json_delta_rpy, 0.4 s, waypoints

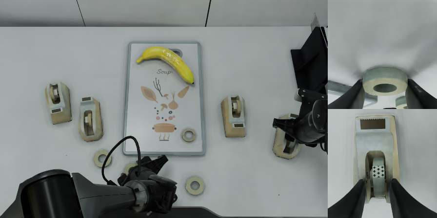R 290 -329 68, 11 -3 -99, -28 -96 0, 26. L 211 88 16, 42 35 -84, -64 77 0, 43. Camera 5 1 875, 41 1 -91, 1 -100 0

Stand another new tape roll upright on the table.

{"right": {"position": {"x": 22.6, "y": 25.5, "z": 27.9}, "rotation": {"roll": 0.4, "pitch": 0.1, "yaw": 3.9}}, "left": {"position": {"x": 2.9, "y": -8.0, "z": 18.6}, "rotation": {"roll": -11.8, "pitch": -1.3, "yaw": -1.2}, "grip": 0.00}}
